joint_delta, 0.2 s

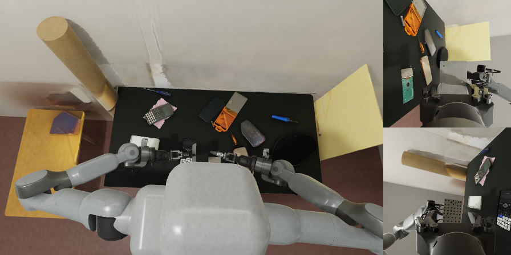R joints 27 -5 -110 121 113 -17 -40, 259 -101 257, 26 95 -20, 14 -24 -96, 77. L joints 36 -20 41 -119 -116 26 17, 244 -5 232, 8 -97 -24, -6 -25 97, 64. Camera 63 -2 1274, 29 0 -96, 4 -100 1

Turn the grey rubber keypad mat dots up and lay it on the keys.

R492546484485523518476501 L510475503536525499574493
